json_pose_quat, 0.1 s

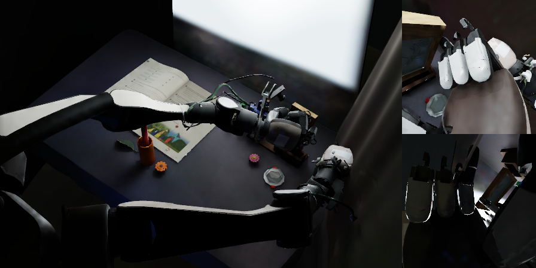R 544 -376 69, 18 36 -92, -98 9 -16, 54, tips 20 109 76, 23 31 83, 9 71 10, 26 66 -2, 39 65 -17. L 622 -226 150, 74 -6 -67, -8 -100 0, 76, tips 35 -115 79, 31 -11 84, 25 -66 19, 40 -65 2, 52 -63 -12. Camera -208 -462 1119, 51 36 -79, 58 -82 0
{"right": {"position": [0.544, -0.376, 0.069], "rotation": [0.194, -0.673, 0.711, 0.068], "gripper": 0.054, "thumb": [0.020, 0.109, 0.076], "index": [0.023, 0.031, 0.083], "middle": [0.009, 0.071, 0.010], "ring": [0.026, 0.066, -0.002], "little": [0.039, 0.065, -0.017]}, "left": {"position": [0.622, -0.226, 0.150], "rotation": [0.014, 0.914, -0.038, 0.404], "gripper": 0.076, "thumb": [0.035, -0.115, 0.079], "index": [0.031, -0.011, 0.084], "middle": [0.025, -0.066, 0.019], "ring": [0.040, -0.065, 0.002], "little": [0.052, -0.063, -0.012]}}

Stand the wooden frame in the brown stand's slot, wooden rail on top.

{"right": {"position": [0.544, -0.375, 0.069], "gripper": 0.060, "thumb": [0.020, 0.108, 0.076]}, "left": {"position": [0.618, -0.230, 0.149], "rotation": [0.020, 0.914, -0.035, 0.403], "gripper": 0.031}}
